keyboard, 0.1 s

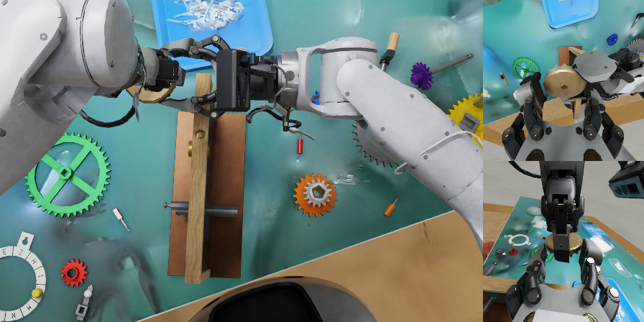R -101 625 227, -100 -3 1, 2 -25 97, 63. L -121 626 227, 10 97 23, 100 -9 -4, 75. Camera 946, 0 98 18, 100 0 0

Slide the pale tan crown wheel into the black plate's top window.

R> x40 L> x35
